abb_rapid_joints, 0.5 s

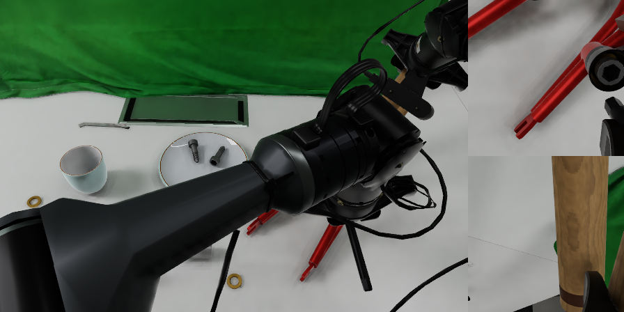R joints 8 117 -106 -28 51 -118, 541 -293 199, 61 -29 -73, 61 76 21, 33. L joints -60 123 -116 7 67 -65, 284 -129 141, 25 -24 -94, 6 -96 27, 10. Camera 33 40 536, 67 -3 -75, 0 -100 3
T_ROB_R: MoveAbsJ [8.4,116.7,-105.6,-28.2,51.0,-117.6], vmax, fine, tool0;
T_ROB_R: g_MoveTo 32.9;
T_ROB_L: MoveAbsJ [-59.6,123.4,-116.0,6.7,67.3,-65.2], vmax, fine, tool0;
T_ROB_L: g_MoveTo 10.4;

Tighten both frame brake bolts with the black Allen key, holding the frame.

T_ROB_R: g_MoveTo 27.6;
T_ROB_L: MoveAbsJ [-58.0,127.6,-121.6,5.7,67.7,-102.4], vmax, fine, tool0;
T_ROB_L: g_MoveTo 0.0;
